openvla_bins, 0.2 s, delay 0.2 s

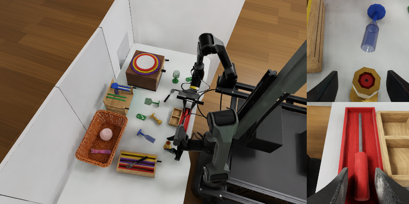R 203 57 1233, -25 97 5, -95 -26 17, 29. L 79 226 1085, -79 10 60, 28 -81 51, 57. Camera 1107, 0 -52 -85

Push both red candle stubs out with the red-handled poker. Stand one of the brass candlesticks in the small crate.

128 128 128 128 128 128 0 128 128 128 128 128 128 0
